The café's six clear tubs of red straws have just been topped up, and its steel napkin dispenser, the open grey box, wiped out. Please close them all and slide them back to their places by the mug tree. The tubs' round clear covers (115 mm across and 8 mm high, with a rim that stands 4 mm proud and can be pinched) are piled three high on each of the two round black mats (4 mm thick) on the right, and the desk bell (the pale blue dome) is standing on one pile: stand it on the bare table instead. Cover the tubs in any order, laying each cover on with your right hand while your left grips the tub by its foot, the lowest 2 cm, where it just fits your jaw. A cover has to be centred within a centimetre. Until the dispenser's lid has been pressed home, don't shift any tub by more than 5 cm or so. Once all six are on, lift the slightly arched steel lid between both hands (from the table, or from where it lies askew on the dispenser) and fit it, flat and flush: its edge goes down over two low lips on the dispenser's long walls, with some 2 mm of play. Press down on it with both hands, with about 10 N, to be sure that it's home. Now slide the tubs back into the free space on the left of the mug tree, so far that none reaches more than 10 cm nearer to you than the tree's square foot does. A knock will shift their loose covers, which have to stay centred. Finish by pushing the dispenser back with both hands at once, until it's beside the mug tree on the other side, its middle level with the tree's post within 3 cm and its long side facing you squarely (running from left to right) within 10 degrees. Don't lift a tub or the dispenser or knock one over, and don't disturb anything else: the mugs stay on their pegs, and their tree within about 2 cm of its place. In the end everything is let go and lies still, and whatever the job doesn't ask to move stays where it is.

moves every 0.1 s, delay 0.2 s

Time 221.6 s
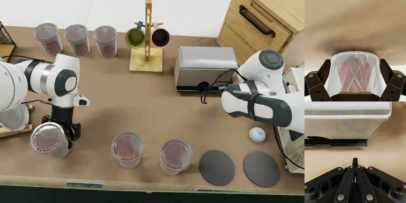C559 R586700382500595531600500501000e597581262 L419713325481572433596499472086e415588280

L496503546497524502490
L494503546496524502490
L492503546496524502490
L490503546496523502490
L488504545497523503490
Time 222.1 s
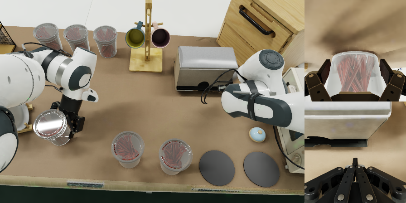C559 R586700382500595531600500501000e597581262 L418713339463573443583499445086e419591285

L487504544497524502490
L486504543497524502490
L485504543497524502490
L485503543497524502490
L484503542498524502490
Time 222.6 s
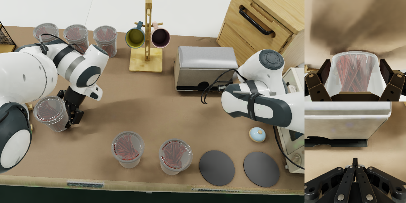C559 R586700382500595531600500501000e597581262 L413713353446572457563500422086e423594289

L484503541498523502490
L484503540498523502490
L483503539497523502490
L482502538497523503490
L480501537497523503490
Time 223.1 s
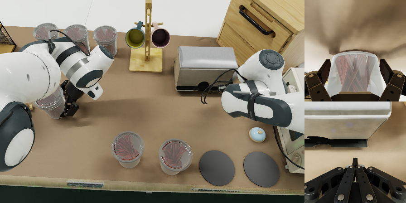C559 R586700382500595531600500501000e597581262 L409713368435572476535501406086e423595291

L477501536498523502490
L476501535498523502490
L475501534498523502490
L475500533498523502490
L475500532498522501490
